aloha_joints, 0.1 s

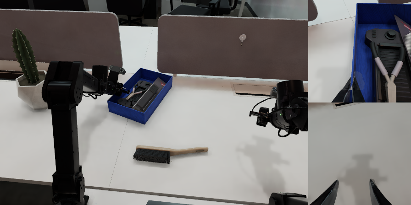R joints 4 55 49 -44 12 15, 272 -316 168, 61 -16 -78, -25 -97 0, 49. L joints 3 117 72 9 18 14, 544 275 58, 76 -28 -59, -34 -94 1, 3. Camera -276 26 698, 75 8 -65, 11 -99 0
[0.047, 2.042, 1.264, 0.155, 0.318, 0.245, 0.03, 0.074, 0.954, 0.847, -0.768, 0.216, 0.267, 0.56]

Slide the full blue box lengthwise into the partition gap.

[0.092, 2.050, 1.288, 0.144, 0.287, 0.228, 0.00, 0.074, 0.954, 0.847, -0.768, 0.216, 0.267, 0.57]
